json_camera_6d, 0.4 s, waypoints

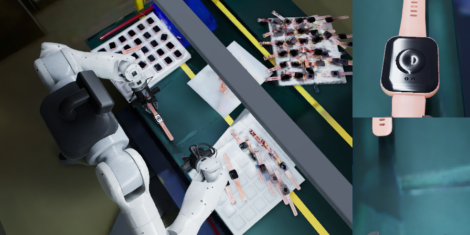R 61 169 1194, -33 -17 93, 85 -48 21, 39. L -111 -34 1270, 33 69 64, -82 55 -17, 17. Camera 1278, -1 -31 -95
{"right": {"position": [0.061, 0.169, 1.194], "rotation": [-0.407, -0.863, -0.299, 0.853, -0.477, 0.215], "gripper": 0.039}, "left": {"position": [-0.111, -0.034, 1.270], "rotation": [0.467, 0.473, -0.747, -0.820, 0.547, -0.167], "gripper": 0.017}}

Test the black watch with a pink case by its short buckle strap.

{"right": {"position": [0.006, 0.115, 1.174], "rotation": [-0.446, -0.838, -0.315, 0.848, -0.508, 0.152], "gripper": 0.040}, "left": {"position": [-0.111, -0.034, 1.270], "rotation": [0.467, 0.474, -0.747, -0.820, 0.547, -0.166], "gripper": 0.000}}
